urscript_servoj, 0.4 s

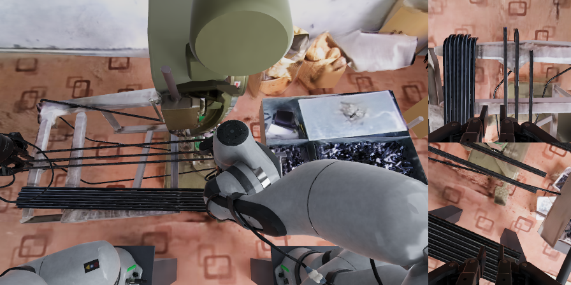R joints 29 -9 13 -160 5 148 13, 277 -68 262, -4 -3 -100, 41 -91 1, 20. L joints 19 -14 22 -152 4 140 -55, 321 567 324, 4 -2 -100, 100 4 4, 19. Camera 55 -19 1130, 38 0 -92, 0 -100 0
servoj([0.5027, -0.1599, 0.2233, -2.7893, 0.0838, 2.5765, 0.2200]) # right
rq_move(199) # right
servoj([0.3355, -0.2379, 0.3760, -2.6584, 0.0617, 2.4428, -0.9580]) # left
rq_move(202) # left

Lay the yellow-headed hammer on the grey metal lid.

servoj([0.4202, -0.2643, 0.1273, -2.9315, 0.1278, 2.6218, 0.1949]) # right
rq_move(201) # right
servoj([0.3607, -0.2779, 0.3496, -2.6357, 0.1204, 2.3623, -1.0269]) # left
